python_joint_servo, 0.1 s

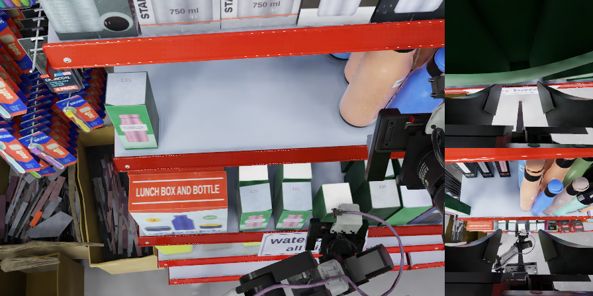R joints 0 48 71 -53 3 2, 240 -238 306, 86 -5 -51, -7 -100 -1, 87. L joints -76 184 121 5 -54 -51, 250 -259 -272, 86 -10 -49, -12 -99 -2, 82. Camera 18 32 884, 38 -4 -93, -11 -99 0
right.servo_j([0.003, 0.842, 1.235, -0.924, 0.051, 0.036])
right.gripper.move(0.087)
left.servo_j([-1.318, 3.211, 2.121, 0.084, -0.951, -0.889])
left.gripper.move(0.082)

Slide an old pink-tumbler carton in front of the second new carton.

left.servo_j([-1.333, 3.211, 2.117, 0.113, -0.976, -0.873])
left.gripper.move(0.083)
